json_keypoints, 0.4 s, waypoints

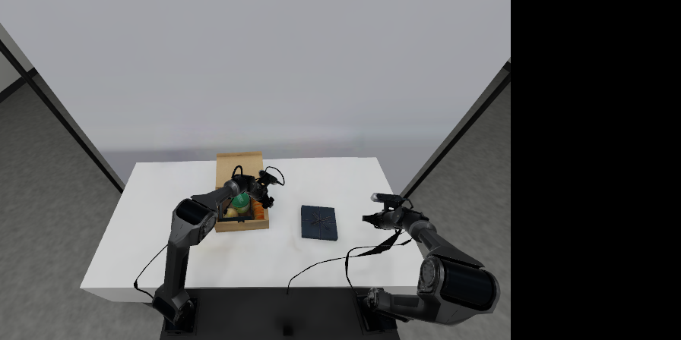R 282 -389 172, 42 -8 -90, 17 99 -1, 7. L 419 28 127, 27 -33 -90, 78 63 0, 65. Camera -123 48 966, 64 2 -76, 0 -100 -3
{"right": {"points": [231.1, -379.3, 280.2, 279.2, -402.1, 171.8, 283.9, -375.3, 171.7]}, "left": {"points": [386.4, 67.8, 235.3, 452.0, 54.6, 126.9, 385.7, 0.8, 127.0]}}

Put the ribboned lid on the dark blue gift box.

{"right": {"points": [231.1, -379.3, 280.4, 279.3, -402.1, 172.0, 283.9, -375.4, 171.9]}, "left": {"points": [370.0, 15.0, 229.6, 428.4, -6.6, 120.6, 368.0, -47.8, 121.0]}}
